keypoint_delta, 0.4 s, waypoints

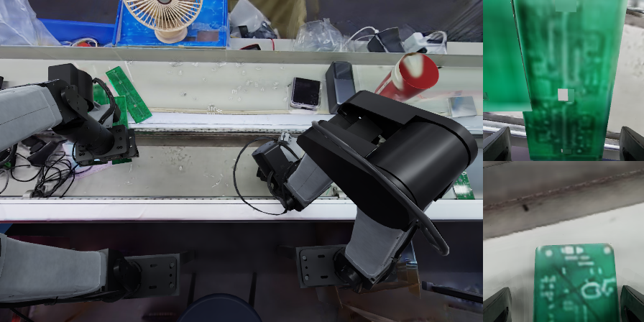R 131 666 206, 9 83 55, 98 3 -21, 75. L -276 562 189, 1 100 1, 98 -1 21, 72. Camera 684, 3 95 30, 100 -3 0

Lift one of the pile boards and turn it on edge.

R502504497505504497505499497 L500502502495499502504499503
